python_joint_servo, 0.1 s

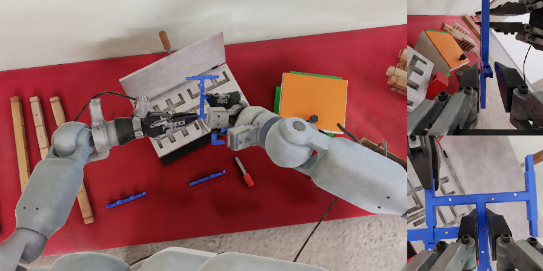R joints -14 54 -49 111 -3 -36 -25, 443 108 319, 43 61 -67, 78 12 61, 10. L joints 73 -50 -20 -83 -59 25 62, 392 139 295, 37 -93 -7, -56 -28 78, 18. Camera 122 68 1431, 20 3 -98, 16 -99 0
right.servo_j([-0.242, 0.949, -0.852, 1.940, -0.060, -0.633, -0.439])
right.gripper.move(0.010)
left.servo_j([1.277, -0.873, -0.357, -1.447, -1.030, 0.428, 1.086])
left.gripper.move(0.018)

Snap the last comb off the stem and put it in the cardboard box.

right.gripper.move(0.000)
left.servo_j([1.276, -0.874, -0.357, -1.447, -1.031, 0.428, 1.085])
left.gripper.move(0.000)
